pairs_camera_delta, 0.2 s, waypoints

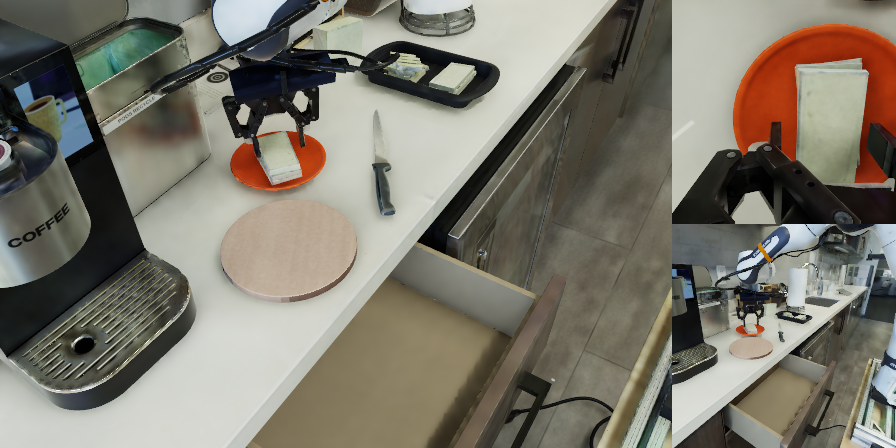R -88 -122 941, 8 73 68, -96 25 -15, 66. Camera 790, -5 -73 -68

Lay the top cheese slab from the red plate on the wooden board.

position x=-5 y=+3 z=+4 rotation rx=+0.3 ry=-1.8 rz=+0.6 grip=+1
